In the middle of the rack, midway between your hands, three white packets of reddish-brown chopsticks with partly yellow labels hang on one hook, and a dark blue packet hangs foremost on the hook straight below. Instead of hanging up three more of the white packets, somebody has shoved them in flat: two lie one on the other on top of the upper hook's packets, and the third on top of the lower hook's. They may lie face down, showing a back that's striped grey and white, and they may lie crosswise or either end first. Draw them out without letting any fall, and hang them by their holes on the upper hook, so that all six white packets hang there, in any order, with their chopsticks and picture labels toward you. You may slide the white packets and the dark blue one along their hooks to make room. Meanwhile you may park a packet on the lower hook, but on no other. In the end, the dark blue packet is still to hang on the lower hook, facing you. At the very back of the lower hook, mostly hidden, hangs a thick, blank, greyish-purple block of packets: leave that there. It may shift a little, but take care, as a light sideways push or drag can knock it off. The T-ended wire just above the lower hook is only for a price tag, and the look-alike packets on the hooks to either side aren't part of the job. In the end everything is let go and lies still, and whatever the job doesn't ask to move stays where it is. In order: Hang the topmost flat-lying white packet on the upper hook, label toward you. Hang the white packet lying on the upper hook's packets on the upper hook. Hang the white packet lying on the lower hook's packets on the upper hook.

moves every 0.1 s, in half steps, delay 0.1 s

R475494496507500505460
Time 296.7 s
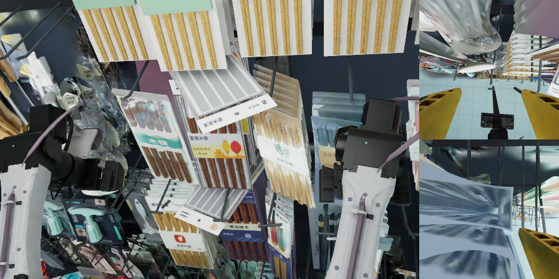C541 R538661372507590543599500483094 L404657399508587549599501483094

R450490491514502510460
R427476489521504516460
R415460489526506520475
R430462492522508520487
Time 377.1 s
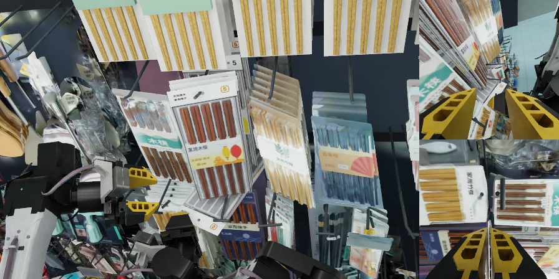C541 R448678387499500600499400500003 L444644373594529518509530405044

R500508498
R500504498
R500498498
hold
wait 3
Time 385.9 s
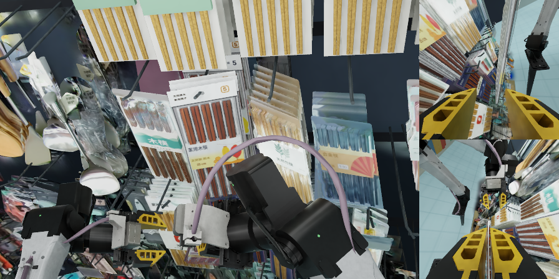C541 R465641343425557534511461591003 L443667362593535510495538408044

R492492503506492499498 L497518492505502503500
R492492503506492499498 L497516492
R493492505506492499498 L496518491
R493492505506492499498 L497518492500502502500
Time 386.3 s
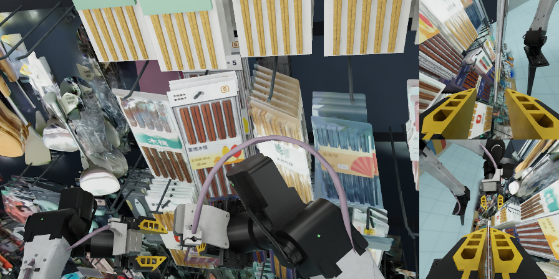C541 R465641343425557533511461591003 L443670361593536509493541409044

R493496505506494499498 L497520492
R494496503504496499498 L497514494
R495496505 L497510496
R495498505 L498504498
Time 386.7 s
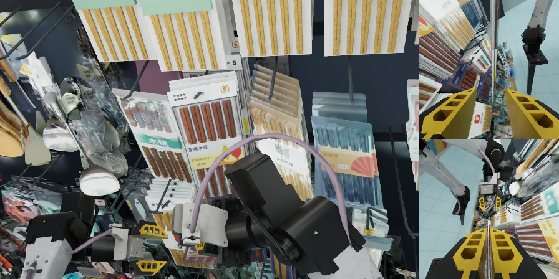C541 R464641343425557532510461591003 L443672360593537509492542410044

R495496505 L498504498
R494496503 L498504498
R494496503 L498504498
R497496505 L498504498
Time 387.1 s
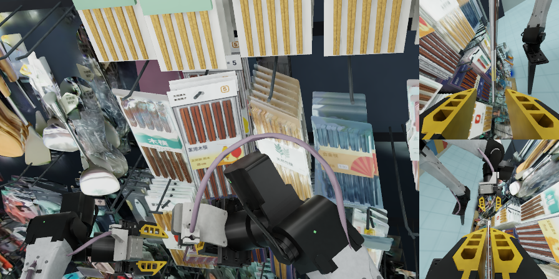C541 R464641343425558532510461592003 L443672360593537509492542410044

R497496505 L498504498
R494496503 L498504498
R494496503 L498504498
R494496503 L498504498
R497496505 L498504498
R497496505 L498504498
R496496503 L500504498
R496496503 L500504498
R496496503 L500504498
R496496503 L500504498
R496496503 L500504498
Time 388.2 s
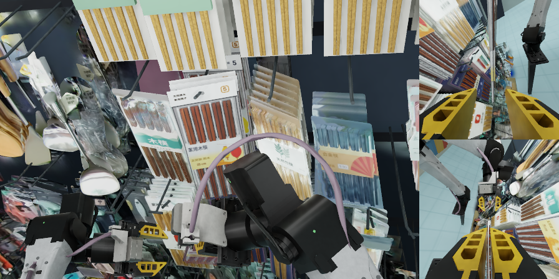C541 R464641343425558532509461592003 L443672360593537509491543410044

R496496503 L500504498
R496496503 L500504498
R498496502 L500504498
hold
hold
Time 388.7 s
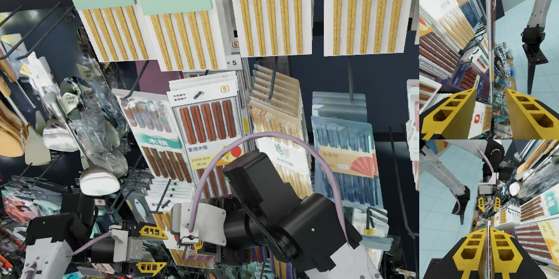C541 R464641344425558532508460591003 L443672360592537509492542410044

hold
hold
L504506501499504492500
L511510502497508484500
